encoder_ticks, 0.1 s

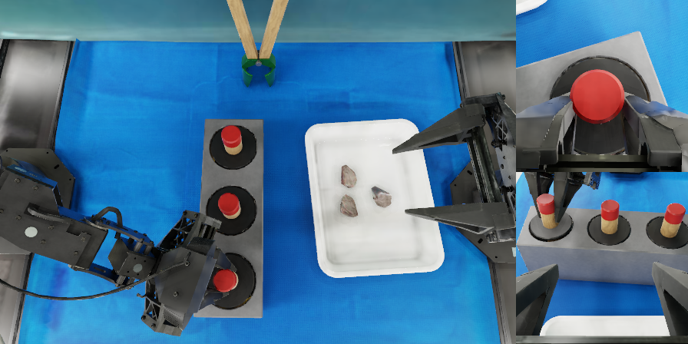R joints 5 -52 53 3 21 -3, -25 -172 292, -7 93 -37, 100 8 0, 67. L joints -20 -4 36 12 13 -12, -140 48 143, -20 -68 -70, -95 31 -2, 29. Camera -136 -2 676, 29 1 -96, 2 -100 -1
2100,1461,2647,2083,2284,2017,67,1824,1999,2463,2180,2193,1909,29

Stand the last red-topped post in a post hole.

2100,1461,2647,2083,2284,2017,67,1825,2004,2465,2166,2192,1927,0
